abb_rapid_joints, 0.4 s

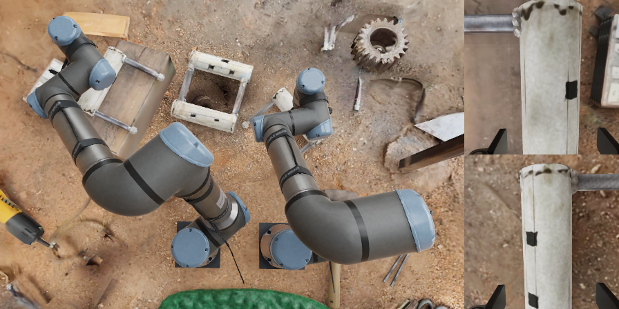R joints -79 -96 -124 -47 84 152, 482 -219 111, 7 -9 -99, -62 78 -12, 88. L joints -48 -109 -90 -63 94 -116, 561 495 222, 6 14 -99, 38 91 15, 87. Camera 64 6 1257, 22 2 -98, 1 -100 -2
T_ROB_R: MoveAbsJ [-78.6,-96.3,-123.8,-46.6,84.1,152.2], vmax, fine, tool0;
T_ROB_R: g_MoveTo 87.6;
T_ROB_L: MoveAbsJ [-48.2,-109.5,-89.6,-62.8,93.8,-115.7], vmax, fine, tool0;
T_ROB_L: g_MoveTo 87.2;

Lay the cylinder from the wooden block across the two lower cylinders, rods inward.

T_ROB_L: MoveAbsJ [-47.8,-112.0,-91.8,-58.5,93.6,-115.3], vmax, fine, tool0;
T_ROB_L: g_MoveTo 87.4;
